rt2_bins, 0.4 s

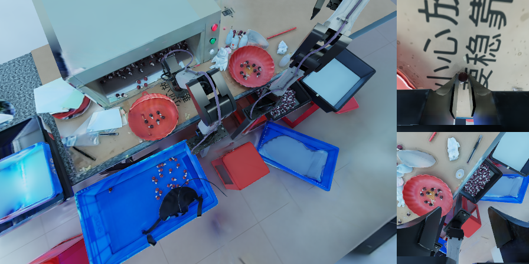R 127 -416 316, 28 -38 -88, -80 -60 0, 87. L 273 177 21, 39 3 -92, 7 -100 -1, 17. Camera -130 302 798, 22 -13 -97, -50 -86 0

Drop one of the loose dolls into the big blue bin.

0 128 128 128 128 128 128 0 90 153 185 125 131 131 248
